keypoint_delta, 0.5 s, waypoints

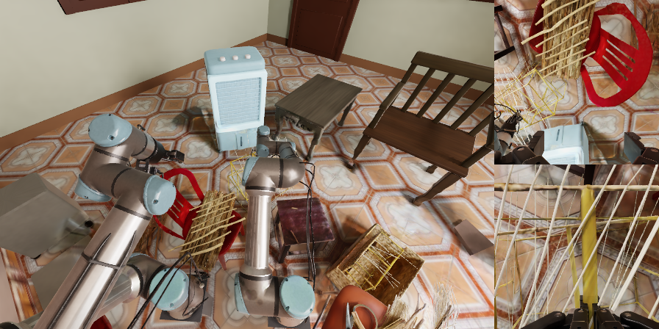R 93 1057 902, 0 100 -1, -88 -1 -47, 7. L -295 546 488, 5 87 48, -100 2 6, 88. Camera 1424, 0 76 65, 100 1 0

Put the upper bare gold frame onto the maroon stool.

R518346471494499498506500505
